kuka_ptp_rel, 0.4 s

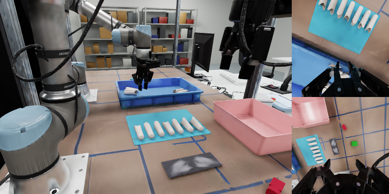R joints 65 -89 86 -83 -91 -13, 496 -461 350, -7 1 -100, -21 -98 0, 87. L joints -111 -94 -115 -61 91 42, 393 82 141, -1 1 -100, -89 -45 0, 34. Camera 213 -791 448, 20 90 -37, 98 -22 1

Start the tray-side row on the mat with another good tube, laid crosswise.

L: PTP_REL {A1 14.35, A2 7.97, A3 -8.69, A4 0.67, A5 0.00, A6 -2.71}
L: GRIP(33.4)
